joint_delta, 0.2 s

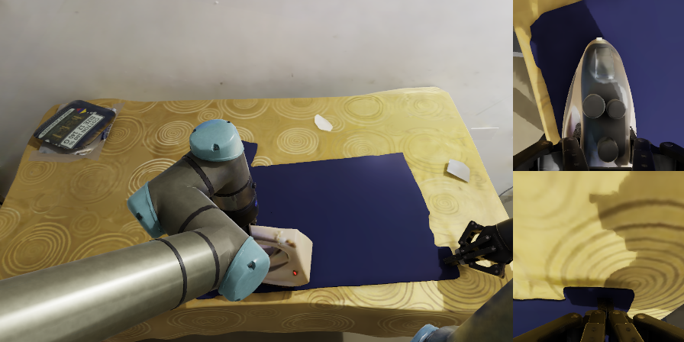R joints 41 -75 126 -102 -65 -152, 370 -355 18, -6 71 -71, -100 -8 1, 2. L joints 45 -91 127 -130 -94 55, 380 87 95, 0 -9 -100, 99 -15 1, 44. Camera 15 10 775, 63 8 -77, 4 -100 -7

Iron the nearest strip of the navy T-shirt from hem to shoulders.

R500500500500500500499 L514491512506501515460
